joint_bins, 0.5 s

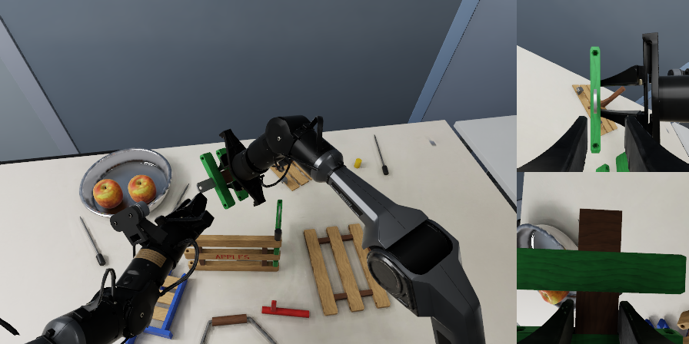R joints 33 128 -122 21 60 79, 478 28 176, 37 51 -78, -73 -36 -58, 30. L joints -30 88 -36 -21 -37 -28, 375 90 227, 91 -38 -17, -18 -73 66, 28. Camera 0 7 746, 65 -7 -76, -10 -99 0

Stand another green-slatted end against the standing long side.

128 128 129 128 127 128 45 128 136 120 118 128 138 69
